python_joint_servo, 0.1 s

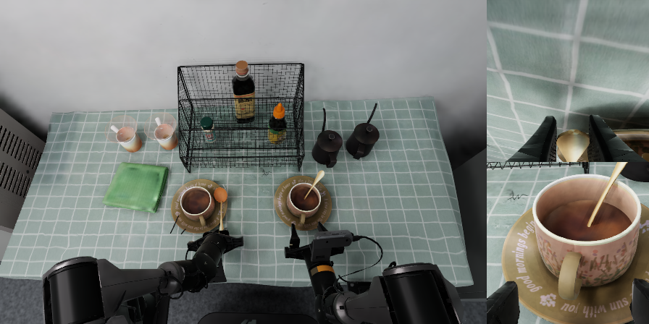R joints 95 98 -12 95 -63 -6, 182 -137 72, 87 8 -48, 6 -100 -6, 64. L joints -70 91 -25 73 28 37, 182 94 40, 55 -13 -82, -3 98 -17, 16. Camera 0 -2 873, 43 3 -90, -2 -100 -5
right.servo_j([1.653, 1.708, -0.210, 1.652, -1.106, -0.099])
right.gripper.move(0.064)
left.servo_j([-1.227, 1.596, -0.431, 1.280, 0.495, 0.640])
left.gripper.move(0.016)

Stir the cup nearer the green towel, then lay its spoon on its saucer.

left.servo_j([-1.213, 1.632, -0.393, 1.417, 0.482, 0.489])
left.gripper.move(0.000)
